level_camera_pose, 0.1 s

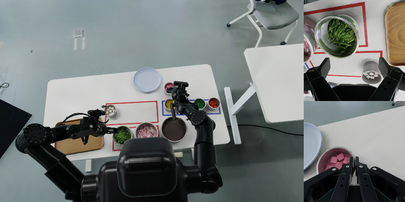R 137 1252 648, -1 71 71, 99 11 -10, 7. L -260 1145 319, 19 96 20, -98 17 9, 87. Camera 1313, -2 91 40, 100 2 0
R534813412499571571599511490007 L435786330519596520402517509087

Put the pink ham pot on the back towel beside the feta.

R534810412499571571599511490000 L435786330519596520402517510088
